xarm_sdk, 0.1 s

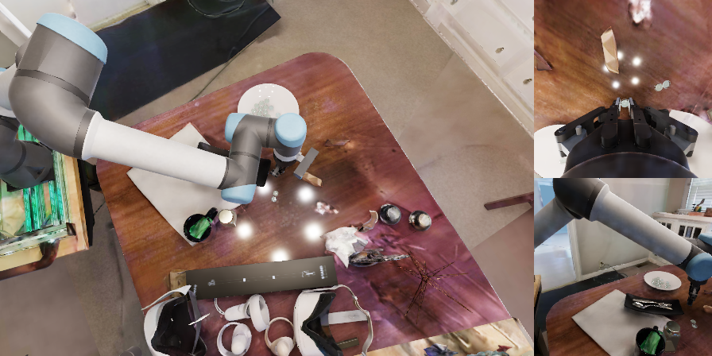R 776 -229 48, 0 0 -100, -79 -61 0, 16. Camera 637 -489 948, 8 26 -96, 96 -29 0
arm.set_servo_cartesian([775.8, -228.5, 48.4, 179.8, 0.1, -52.1])
arm.set_gripper_position(163)

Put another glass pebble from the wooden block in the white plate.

arm.set_servo_cartesian([776.6, -225.8, 54.5, 179.9, -0.1, -52.0])
arm.set_gripper_position(3)
